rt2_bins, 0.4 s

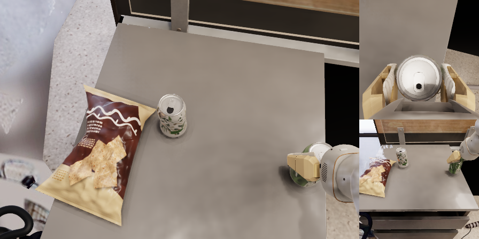R 616 -258 84, 55 12 -83, 21 -98 -1, 74. Camera 319 -8 752, 46 5 -89, 13 -99 1

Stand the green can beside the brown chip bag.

0 128 127 152 128 128 128 203
